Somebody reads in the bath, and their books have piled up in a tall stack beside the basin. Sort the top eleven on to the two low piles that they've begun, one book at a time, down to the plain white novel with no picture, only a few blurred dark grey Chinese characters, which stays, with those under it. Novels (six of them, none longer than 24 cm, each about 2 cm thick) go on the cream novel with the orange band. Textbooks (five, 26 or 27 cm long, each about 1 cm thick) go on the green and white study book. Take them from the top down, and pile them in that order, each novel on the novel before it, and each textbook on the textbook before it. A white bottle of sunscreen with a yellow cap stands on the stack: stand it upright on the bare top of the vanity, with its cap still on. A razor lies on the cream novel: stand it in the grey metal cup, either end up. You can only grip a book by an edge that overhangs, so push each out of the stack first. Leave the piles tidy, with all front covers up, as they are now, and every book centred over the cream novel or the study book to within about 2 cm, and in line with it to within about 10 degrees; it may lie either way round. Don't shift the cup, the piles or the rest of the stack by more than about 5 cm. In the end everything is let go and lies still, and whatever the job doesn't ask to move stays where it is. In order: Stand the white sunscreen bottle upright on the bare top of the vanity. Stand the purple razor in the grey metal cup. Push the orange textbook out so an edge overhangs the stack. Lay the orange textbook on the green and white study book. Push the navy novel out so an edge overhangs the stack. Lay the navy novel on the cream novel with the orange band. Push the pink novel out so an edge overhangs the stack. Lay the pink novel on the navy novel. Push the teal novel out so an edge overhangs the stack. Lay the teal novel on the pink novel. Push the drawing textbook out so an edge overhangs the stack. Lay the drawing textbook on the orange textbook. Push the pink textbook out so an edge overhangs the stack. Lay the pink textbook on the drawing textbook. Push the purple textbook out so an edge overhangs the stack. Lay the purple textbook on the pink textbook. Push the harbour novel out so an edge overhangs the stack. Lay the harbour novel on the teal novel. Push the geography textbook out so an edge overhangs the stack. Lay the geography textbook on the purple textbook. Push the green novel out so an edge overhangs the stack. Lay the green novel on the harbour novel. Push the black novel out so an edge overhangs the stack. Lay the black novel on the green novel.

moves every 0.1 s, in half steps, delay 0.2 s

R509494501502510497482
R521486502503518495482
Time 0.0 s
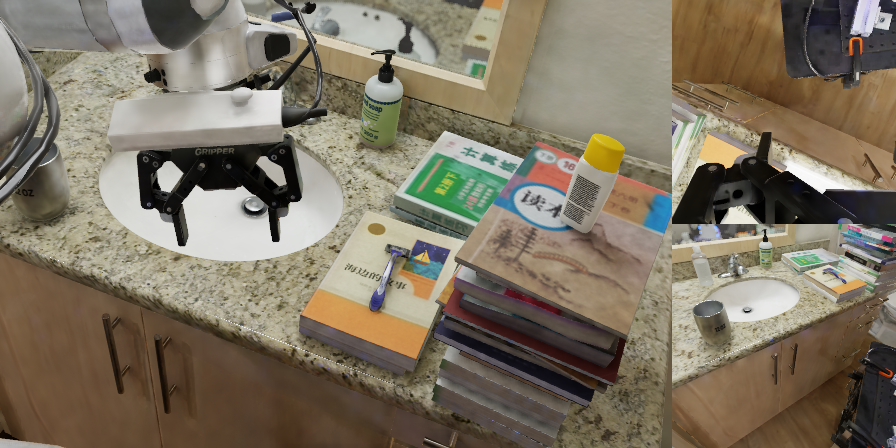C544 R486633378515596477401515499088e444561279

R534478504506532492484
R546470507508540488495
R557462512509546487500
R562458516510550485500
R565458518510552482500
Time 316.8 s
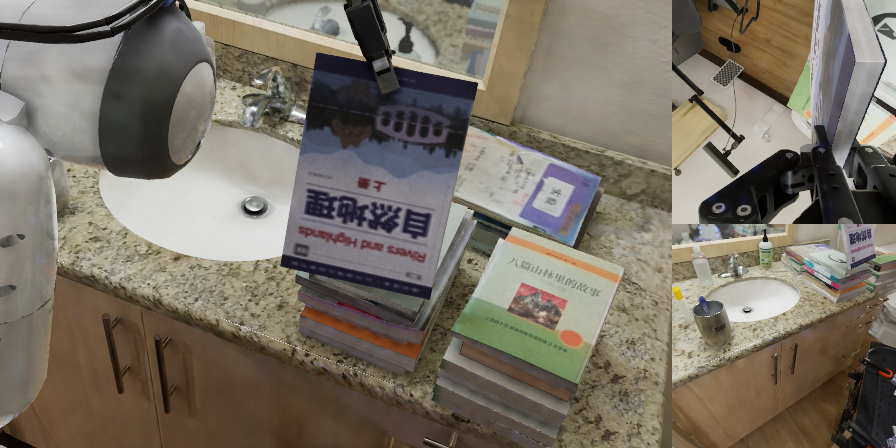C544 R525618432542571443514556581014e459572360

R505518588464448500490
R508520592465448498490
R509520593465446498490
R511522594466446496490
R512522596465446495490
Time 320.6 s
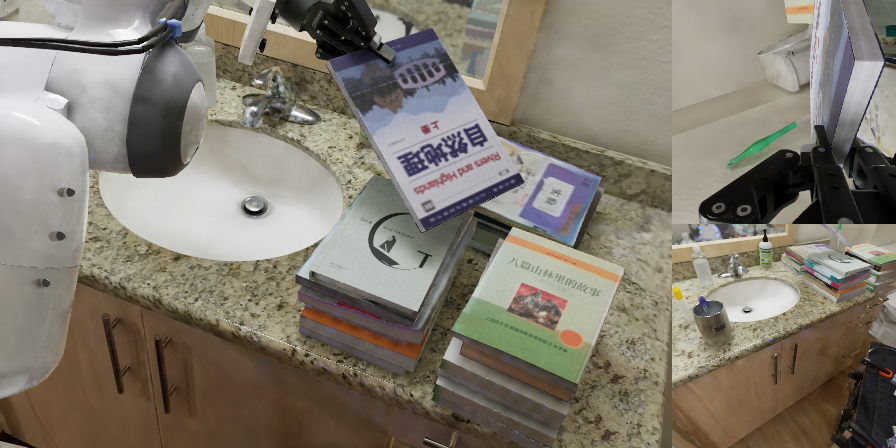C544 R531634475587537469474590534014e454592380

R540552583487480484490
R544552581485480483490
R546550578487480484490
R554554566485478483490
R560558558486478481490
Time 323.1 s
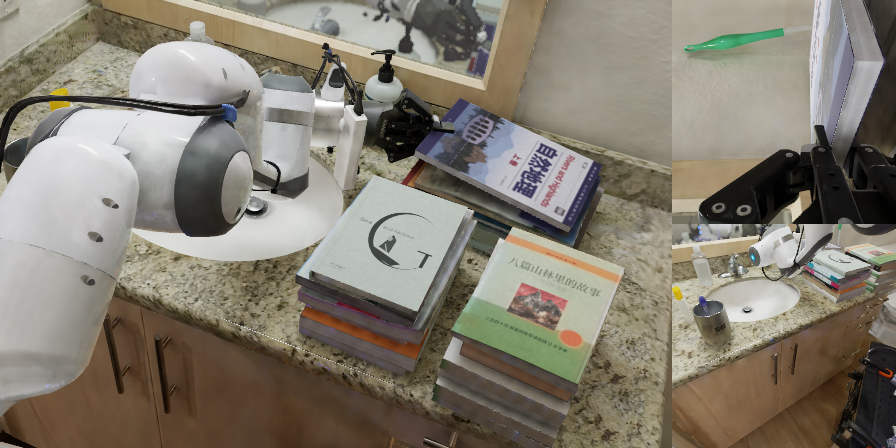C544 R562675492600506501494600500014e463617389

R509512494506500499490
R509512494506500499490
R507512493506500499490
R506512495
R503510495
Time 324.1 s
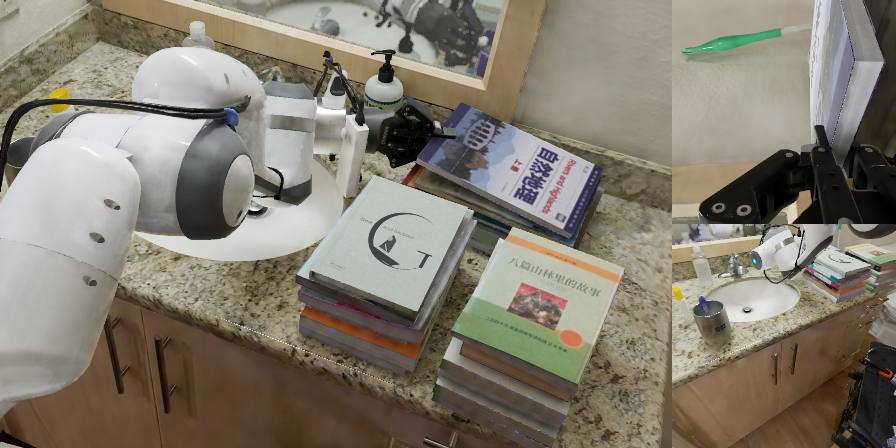C544 R563676491600505502495600503014e464618389

R507480497495500511540
R508474498494500520540
R507472497491500528536
R502484494494502542526
R496496492494502552516
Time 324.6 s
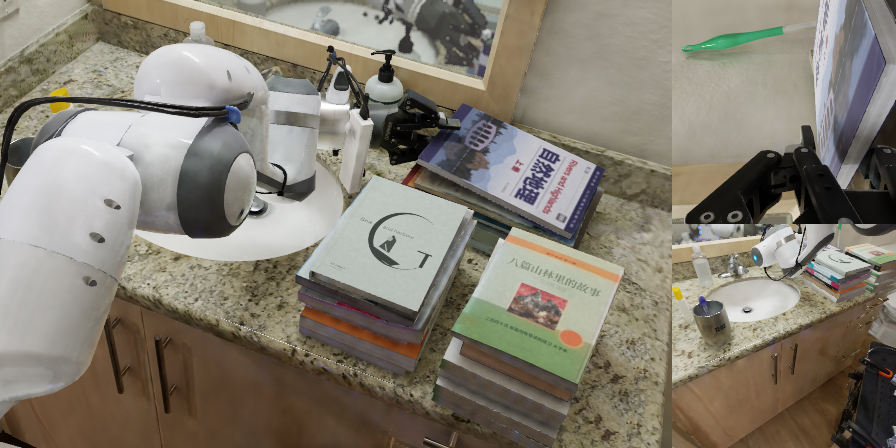C544 R565673492600508502492600501043e465615388

R490508493495500557507
R485512494496498560500
R472514495496498555500
R462514496497498551500
R438512499496498541500
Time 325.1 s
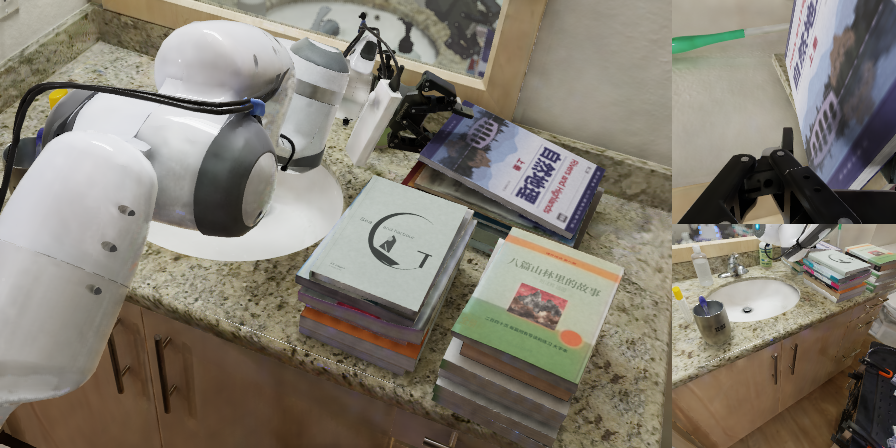C544 R566672491592539501461592500060e470608384

R418512500498498532500
R403486497498498532500
R398460494497498537500
R425418468499502540500
R453392441501506544500
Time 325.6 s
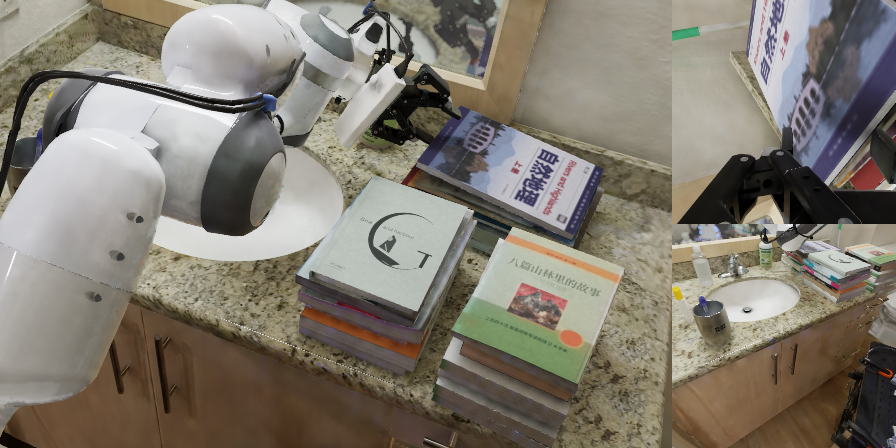C544 R556670493583555502445583501060e472600379

R489386410505512547500
R510394393507514546500
R519406383507514546500
R517416383508514544500
R510438393508514542500
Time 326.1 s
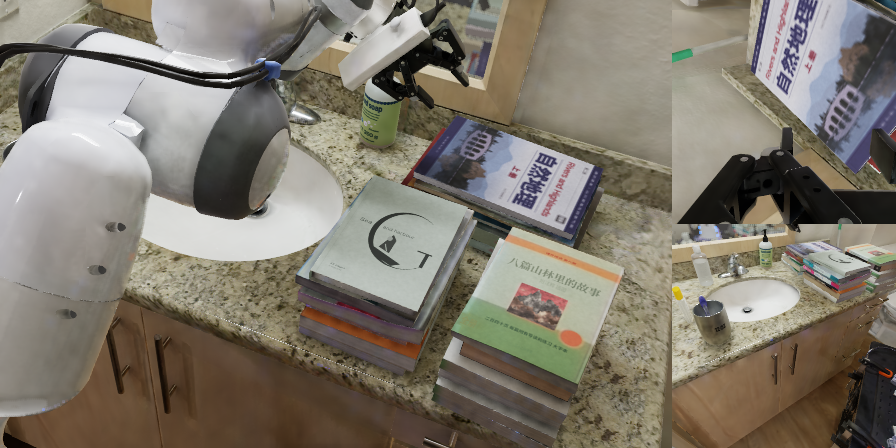C544 R560647480568573501427568512060e474586368

R505454404507512539500
R501468413507510539500
R489488442503506531500
R495506443504506529500
R500522442505506532500
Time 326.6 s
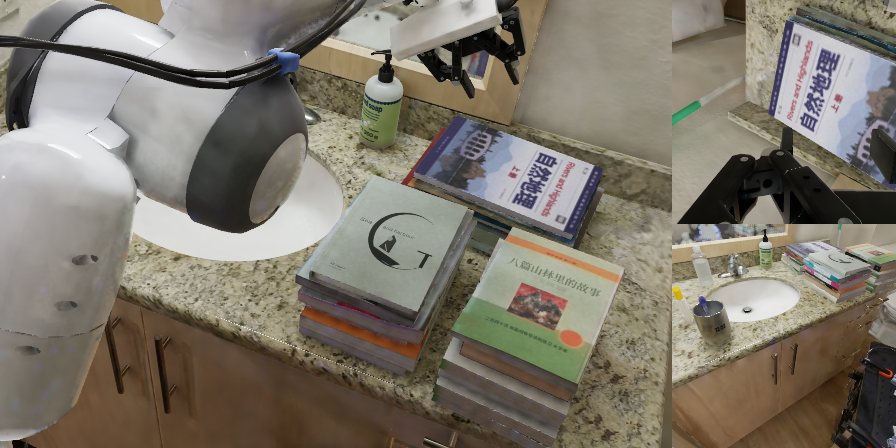C544 R568636464555584501419553523060e477578358

R511530435507508536500
R522536433509510537500
R528540434511510537500
R526546440511508537500
R508538464510504528500
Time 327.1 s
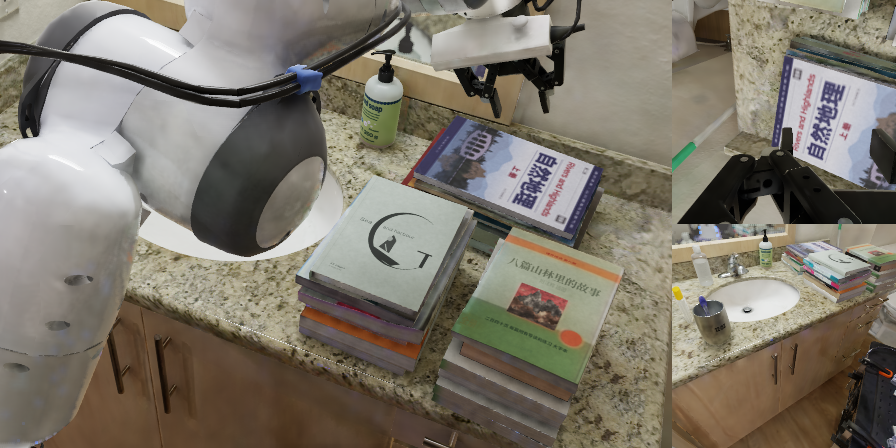C544 R577640452541591502414538533060e481577352

R511542473510504528500
R513548480511504529500
R526554476514506533500
R521542487511504527500
R528542487513504528500
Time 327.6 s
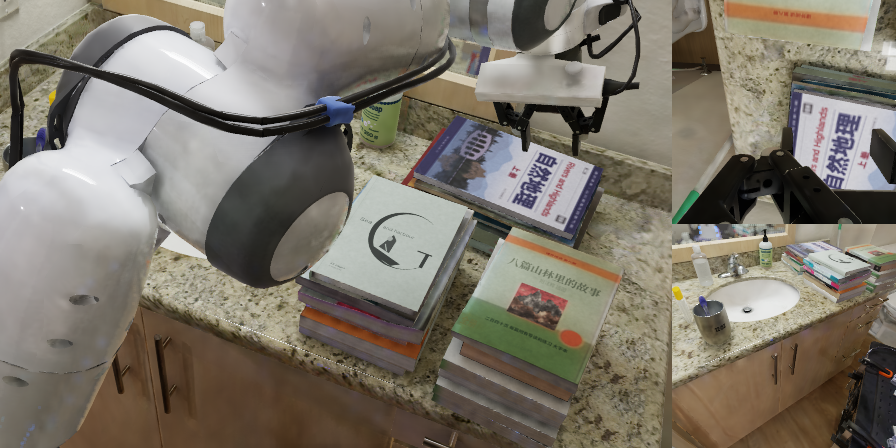C544 R584646441528596504412524541060e487578349

R530544491513504531500
R534548489514506533500
R524538500511502527500
R517544507511500522500
R503548517509498518500
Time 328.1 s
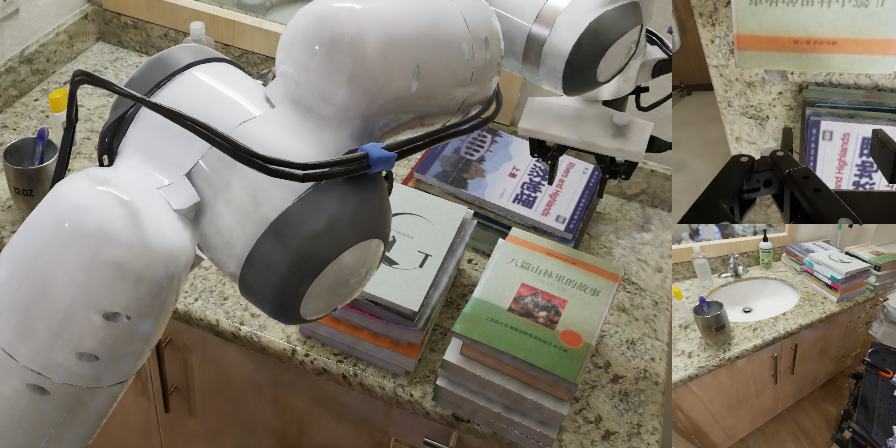C544 R594654433516598507413511548060e494583347

R495548518510498517500
R493544517509498516500
R491530520508496513500
R490524522509496508500
R488520525509496508500
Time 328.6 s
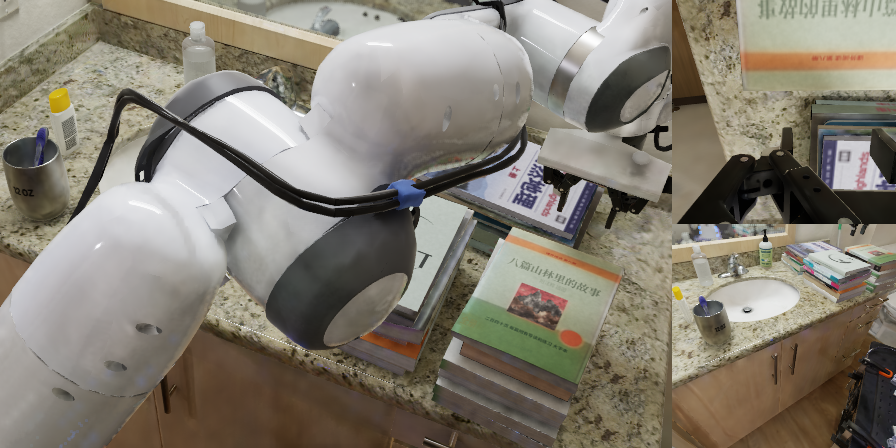C544 R596663430510599508413505550060e498588347

R486520527510496507500
R485522526510496507500
R485526526510496507500
R483528522508494506500
R481526521507494507500
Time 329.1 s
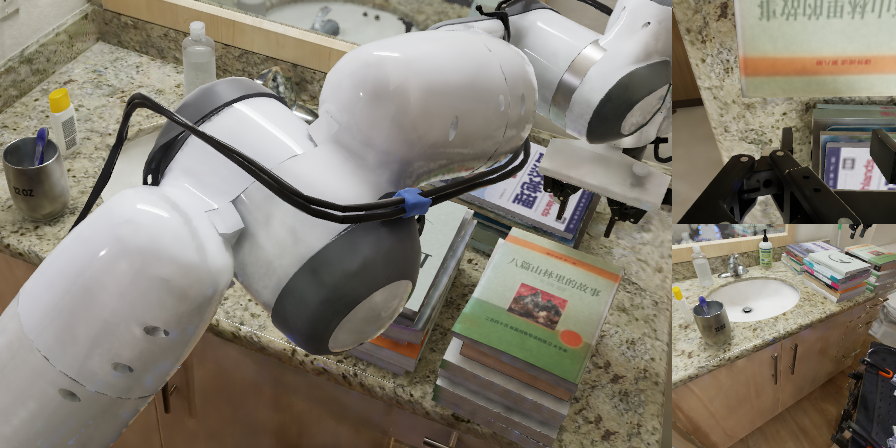C544 R597666430510599508413504550060e499589347

R481520521507496507500
R483512522508496506500
R484508520508496506500
R484506520508496506500
R482506519508496506500
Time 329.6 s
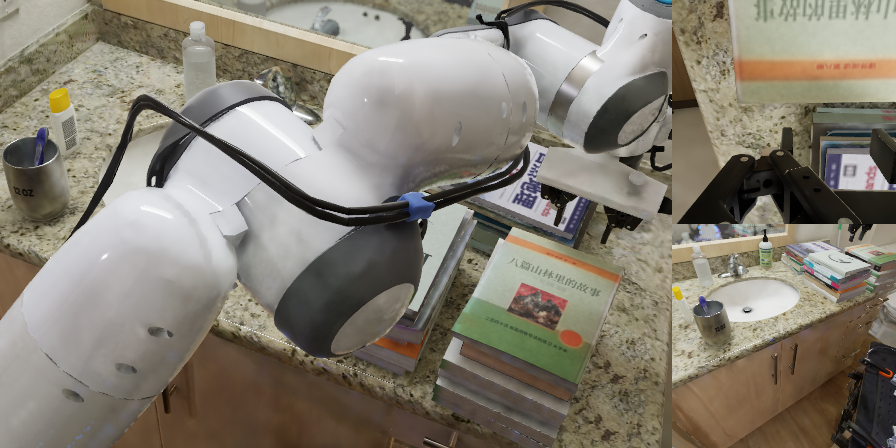C544 R597668430510599509413504549060e500590347

R481506521508496506500
R483506518507496504500
R488504511
R494502505
R497500501
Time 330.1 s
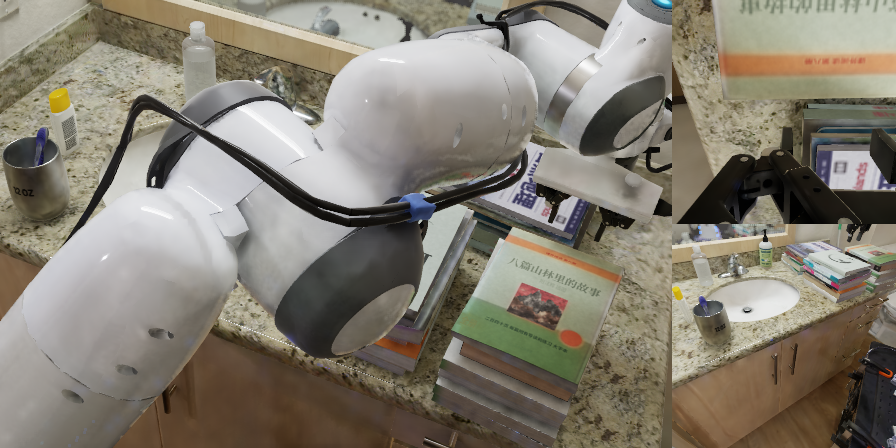C544 R595669433507599512412501548060e500589347

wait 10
R501510496
R503524495
R503534492497502501500
R504540491
R501530481
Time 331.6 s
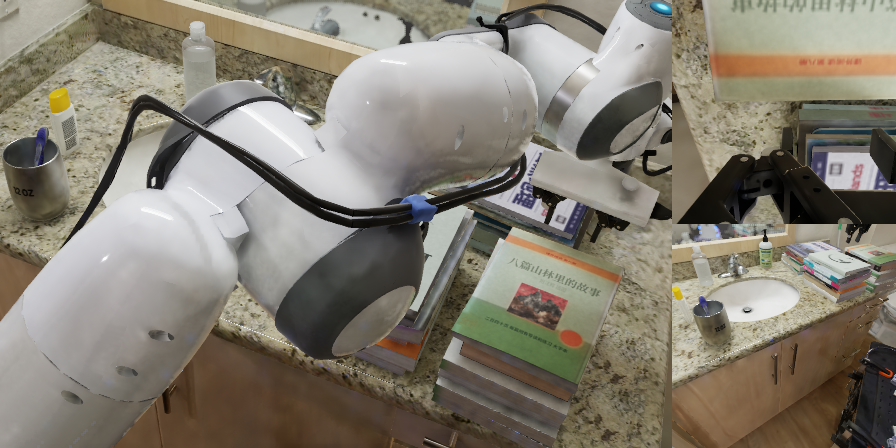C544 R594671433507599512412500548060e500589347

R496520473
R488510458
R477500445
R468492437
R461490433
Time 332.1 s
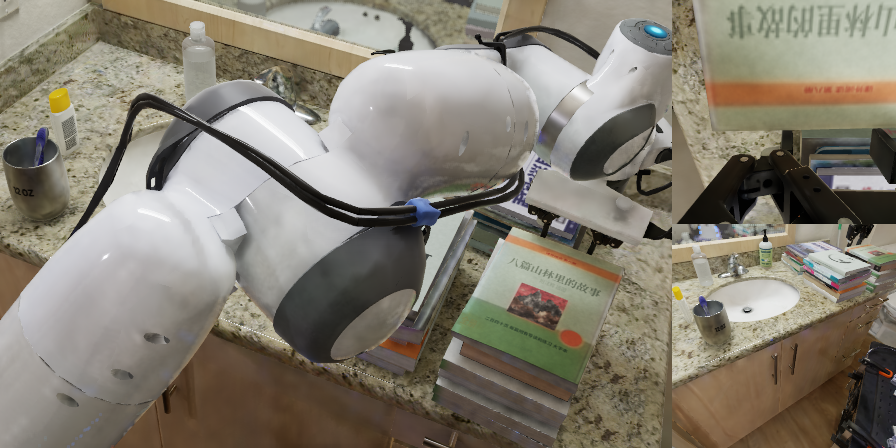C544 R593675429507599512413500548060e499587345

R458490430
R457492432
R463496444
R470498458
R481484478
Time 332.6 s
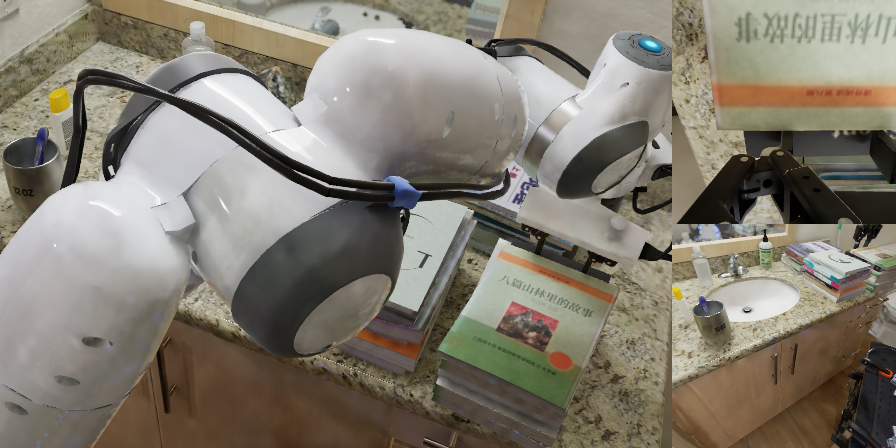C544 R588674419507599512413500549060e494579339

R492468494
R498442506503504502500
R500422510505506506500
R487430487513514516500
R474444463521522526500
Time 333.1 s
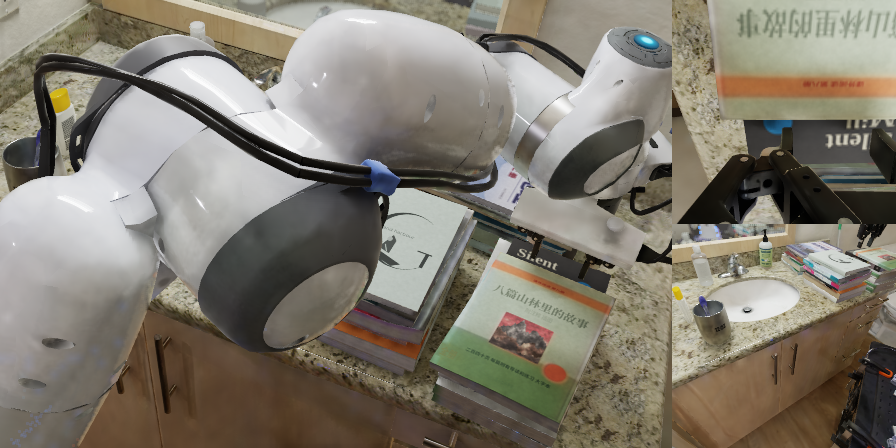C544 R586668417508599513413500550060e490574336

R466464440526526532500
R456480426528528534500
R446486422528528534500
R438486424528528534500
R433482428529528532500
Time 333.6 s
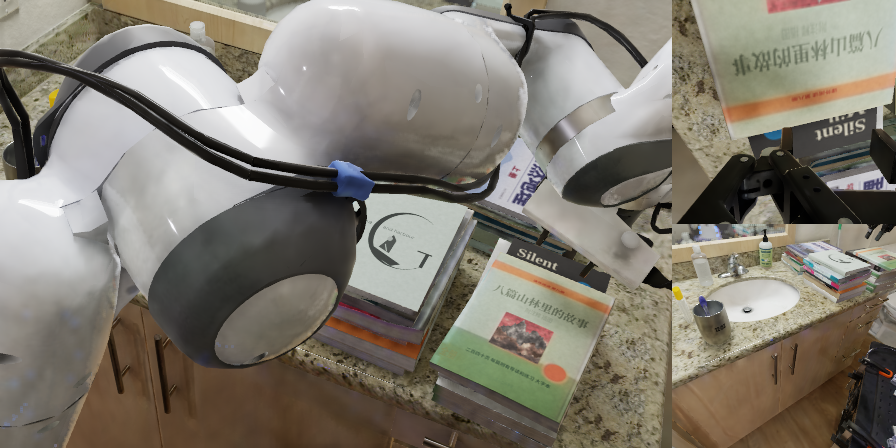C544 R583661408495595530425476562060e485569329

R433480428529528532500
R435478429529528532500
R435478429529528532500
R438478431532528531500
R440478432533526530500
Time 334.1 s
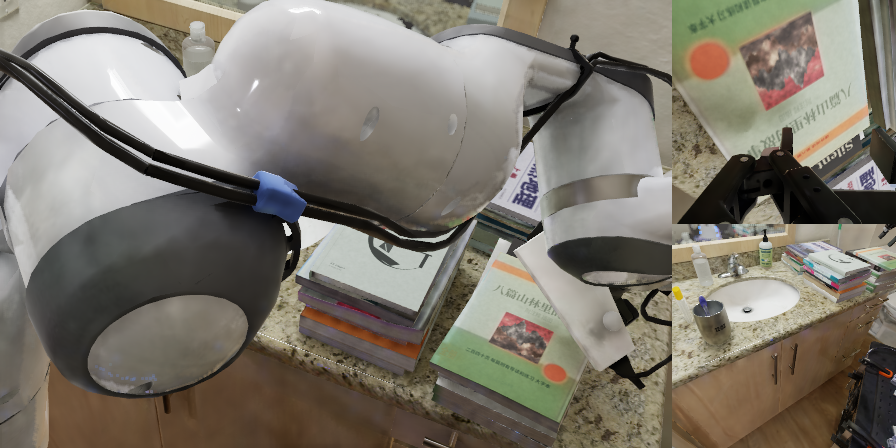C544 R573660394485585551446450568060e478563321

R442480432534526528500
R444480433534526528500
R446482437537526527500
R449482439538526526500
R454486442540526523500
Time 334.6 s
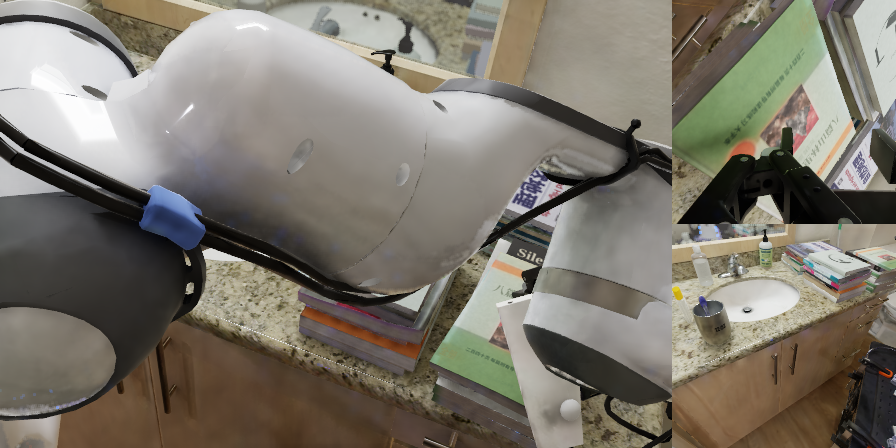C544 R564659381483569571471428563060e470560316

R458488445541526521500
R462494450543526515500
R467498453545526511500
R473504458548526508500
R479508459547526505500
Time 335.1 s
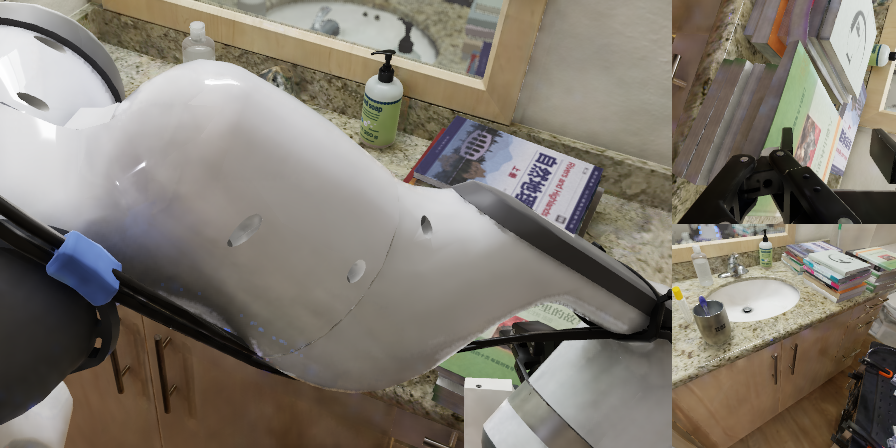C544 R557660369492547588492412546060e467558312

R488514461549526502500
R495524461550526500500
R509542462550524498500
R520558463548524497500
R532558485541520496500
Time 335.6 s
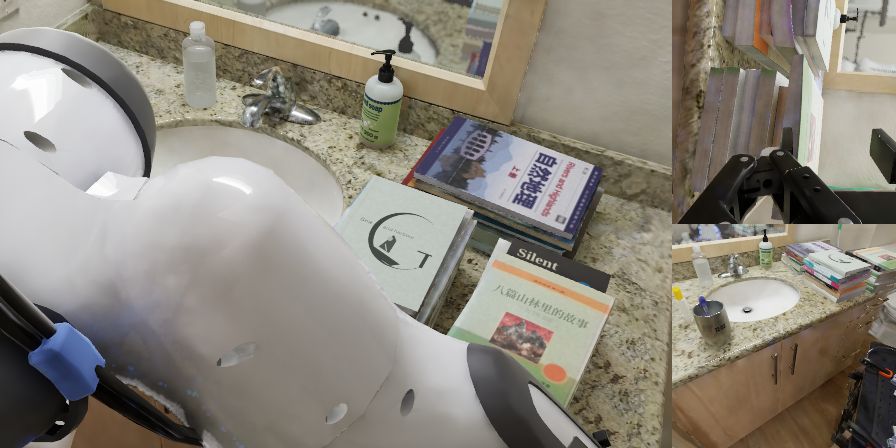C544 R553665360510521597501402521060e471560307

R539552507534516496500
R539528536524506497500
R539506553515500496500
R535490548509496497500
R534482552508494496500
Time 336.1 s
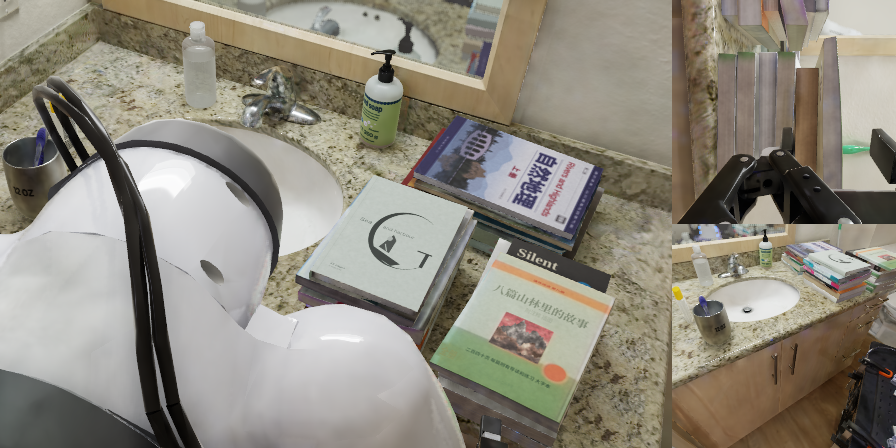C544 R555676359523504597502400503060e484566303

R532484549505494496500
R529486546504494498500
R527490538502494497500
R527494535
R526496532
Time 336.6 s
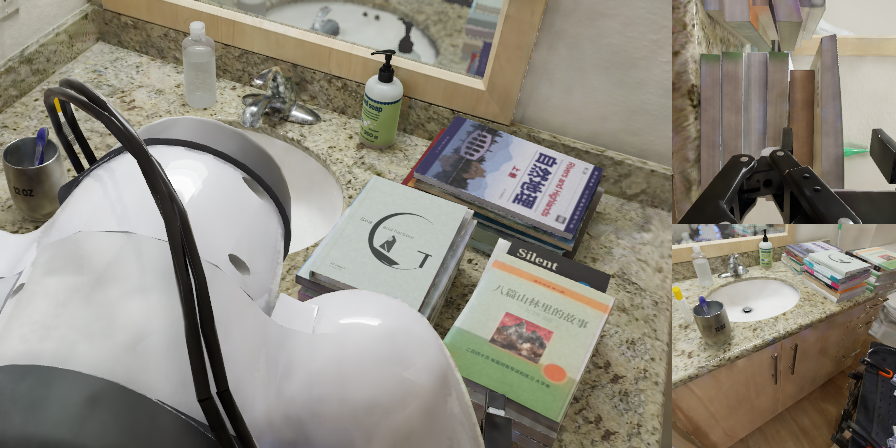C544 R556674366522501598500400501060e486567304

R526496532
R528496534
R528496534
R526496532
R525498527
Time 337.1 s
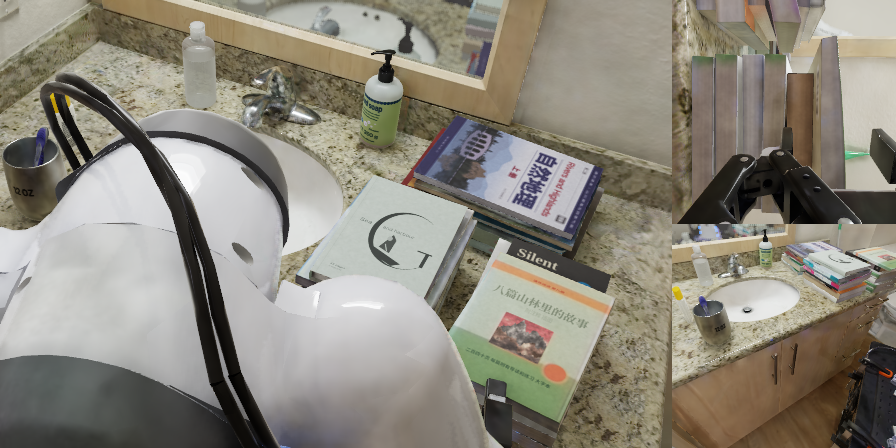C544 R557673370522501598500400501060e486567306

R524498521
R525498517
R523498516
R523498516
R522498515
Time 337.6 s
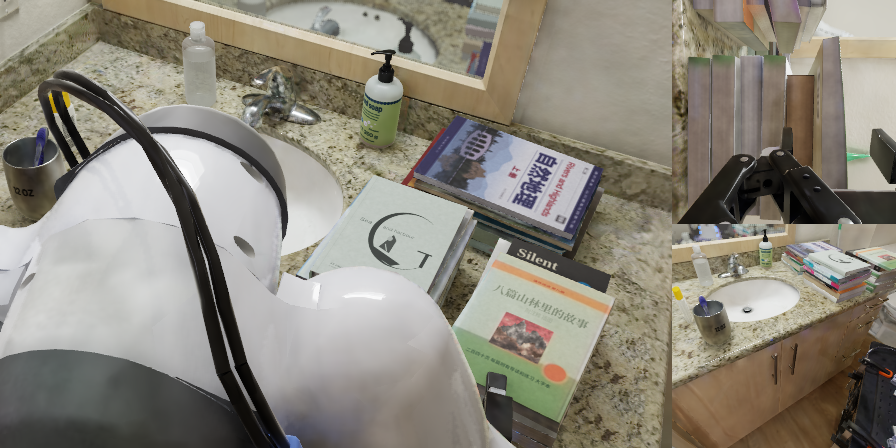C544 R558673371521501598500400501060e486568306

R515502510
R508502506
R504502501
hold
R498498496
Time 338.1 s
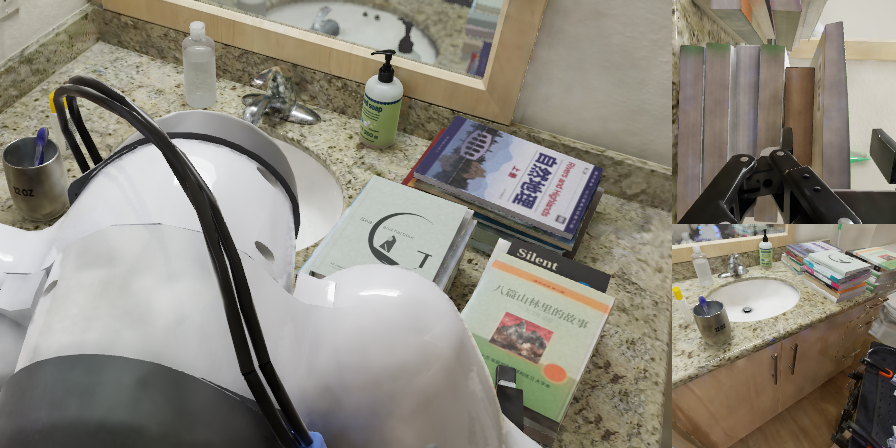C544 R560673373520501598499400501060e488569307

R497496498
R497496498
R497496498
R497496498
R497496498
R497496498
R497496498
R497496498
R497496498
R497496498
R497496498
R497498498
R497498498
R497500498
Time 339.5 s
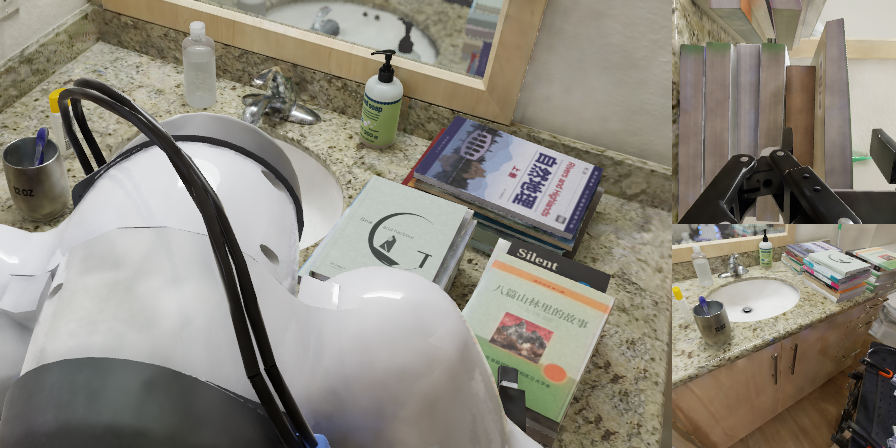C544 R561673373520501598499400501060e488569307

R497500498
hold
hold
hold
hold
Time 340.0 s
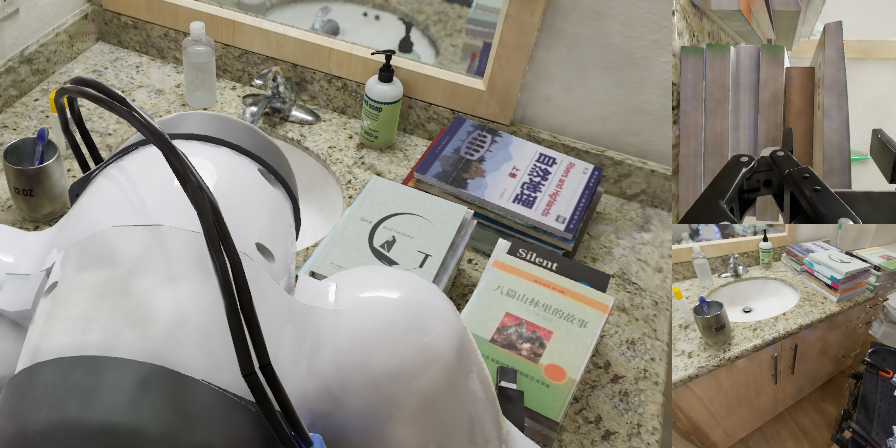C544 R560673373520501598499400501060e488569307

R504500505500500500460
R505500511500500500460
R505500511500500500460
R505500511500500500460
R505500511500500500463
R505500511500500500474
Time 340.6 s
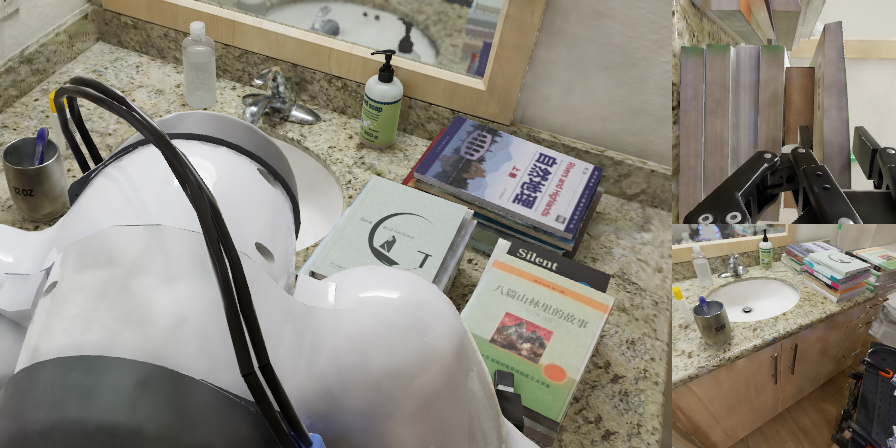C544 R560673373520501598499400501026e488569307

R506500509500500500481
R506500509500500500481
R503476507503500499481
R499452502504500498490
R480426518
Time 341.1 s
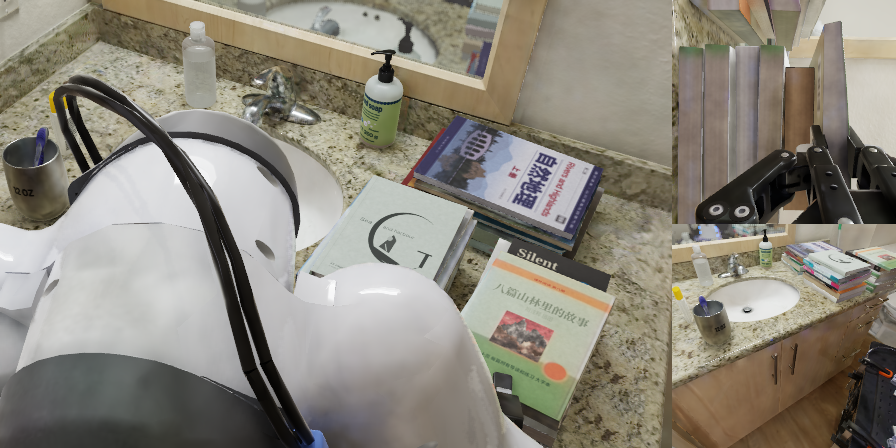C544 R560673374520501598500400501018e486568308

R459404535501498498490
R441406552500496500490
R427416562497494501490
R426430563494496501490
R425448560492496502490
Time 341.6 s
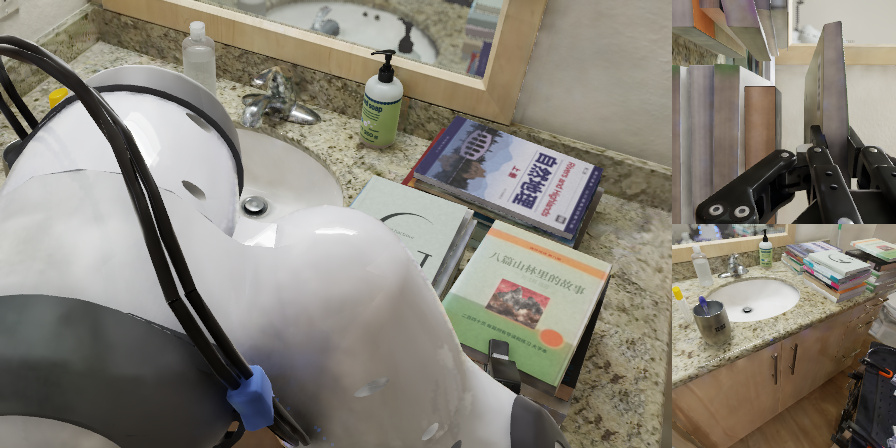C544 R556662381517500598500400500018e478563311

R425460560491498503490
R428466560491496503490
R430466561491496503490
R431464559492496502490
R433462559492496502490
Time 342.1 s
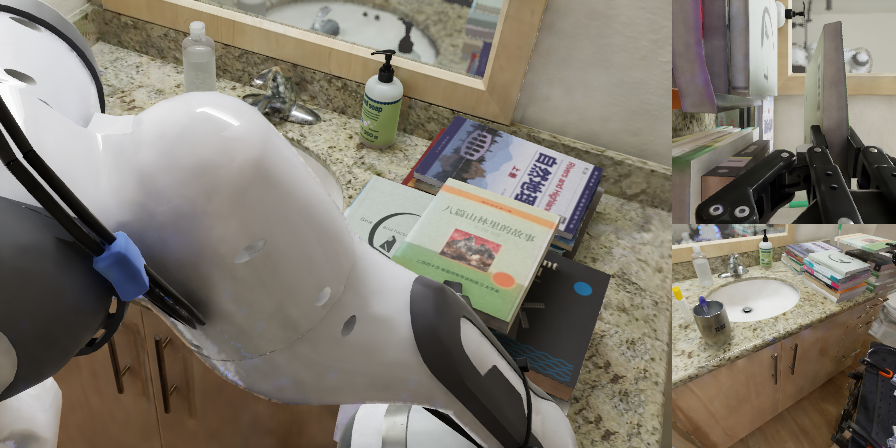C544 R543656395513506599503400506018e462557316

R435462560492496502490
R435462560492496502490
R441464554494498501490
R460490538
R477512520
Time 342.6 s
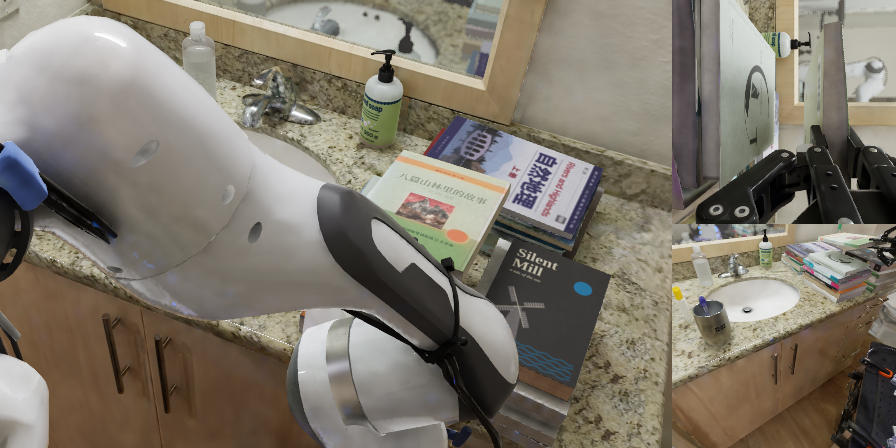C544 R530652408509512599506401512018e450555319

R493528507498502499490
R503532502
R508532503
R510528507
R510524507
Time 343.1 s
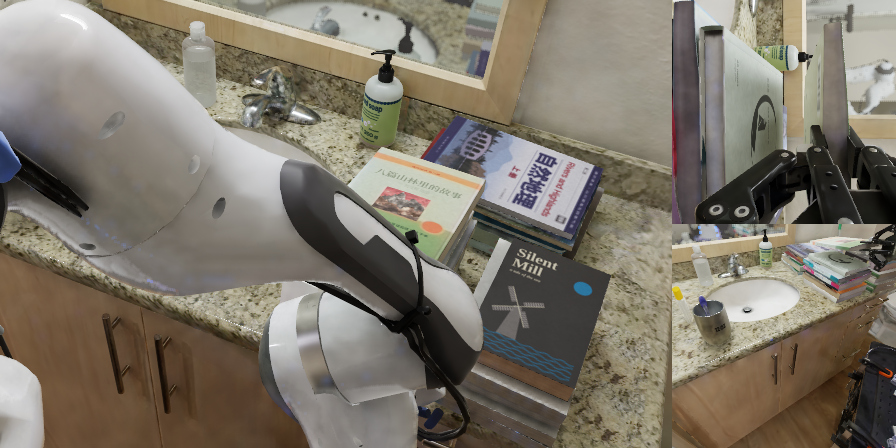C544 R526656411509515598507401514018e448555319

R512520508503500495490
R512516508503500495490
R513514509504498493490
R515510510504498493490
R516502508504498493490
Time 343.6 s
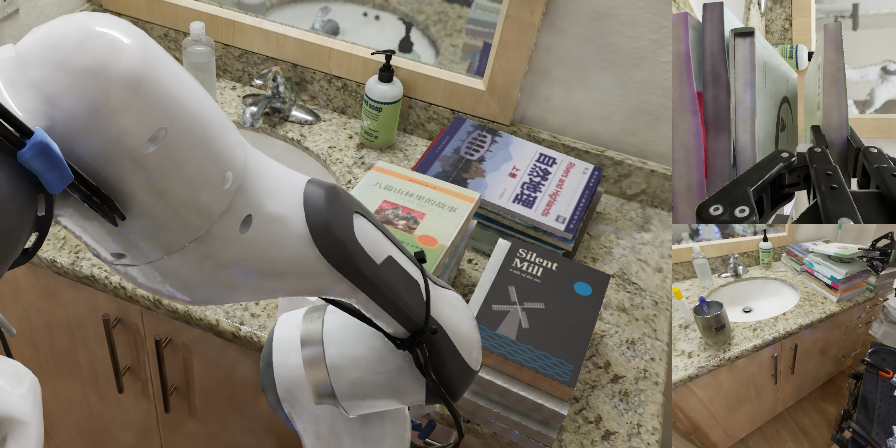C544 R525661411509516598508401515018e452555320

R518496510506500495490
R516494508506500495490
R514494507506500495490
R514492507504498493490
R513492506505498496490
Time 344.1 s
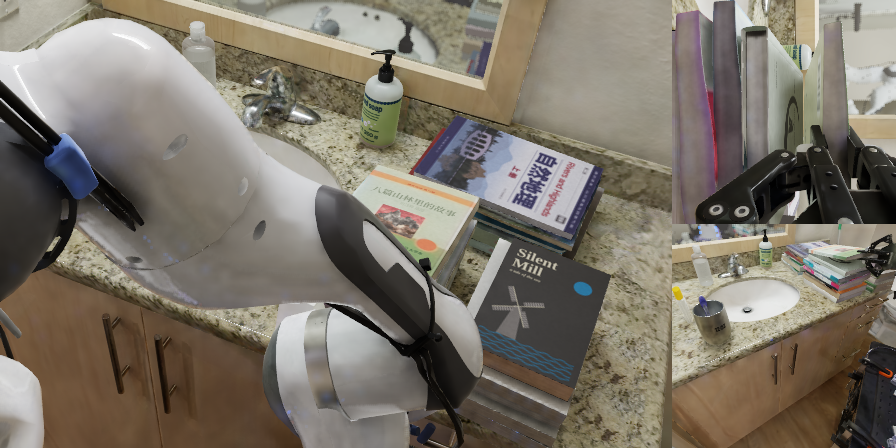C544 R526662411509515598507401515018e454556320

R511492505
R507494500
R502498497
hold
R497500498
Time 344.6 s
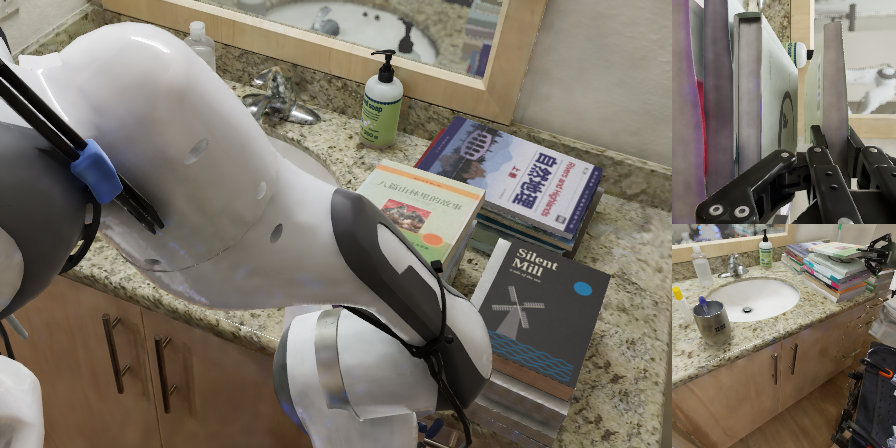C544 R528661412509513599506401512018e457556321

R497498498
R496498499
R496498499
R497498498
R497498498
hold
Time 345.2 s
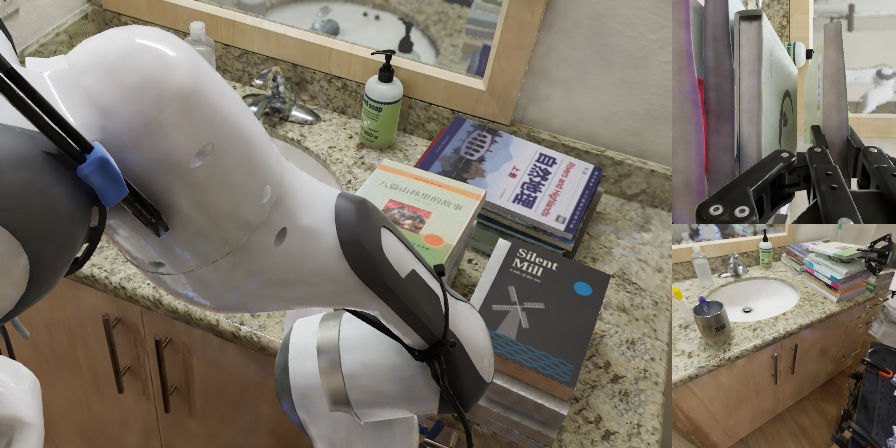C544 R528662412509513599505401513018e457556321

hold
hold
hold
hold
hold
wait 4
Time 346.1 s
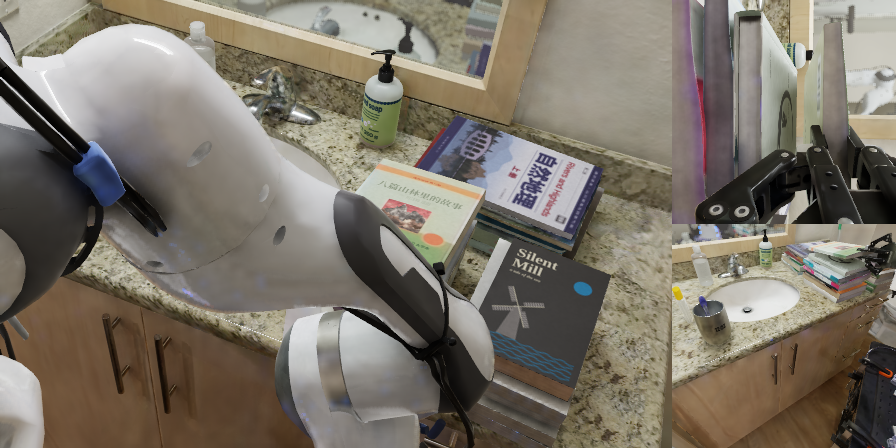C544 R528661412509513599505401513018e457556320

hold
hold
R498494503491500496540
R499486509483500493540
R499490509466500494540
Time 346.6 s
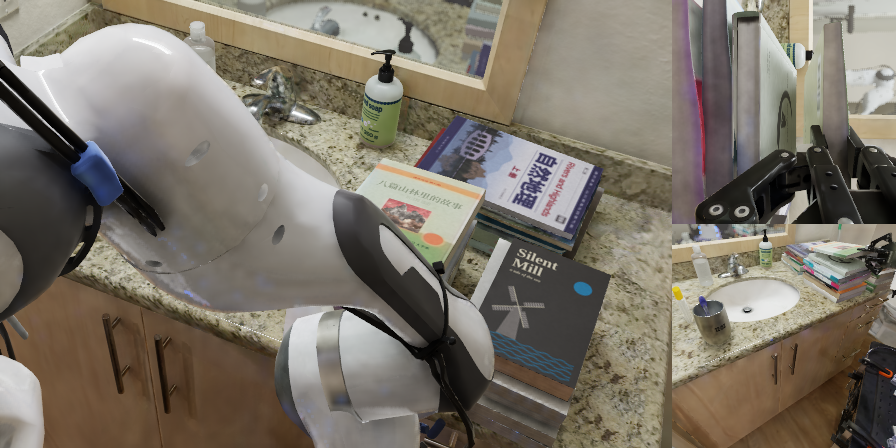C544 R528661412509513599505401513018e455556320

R496500509452498496532
R497506508444498501522
R499508504441500501513
R502512487448502501500
R502514472456504501500
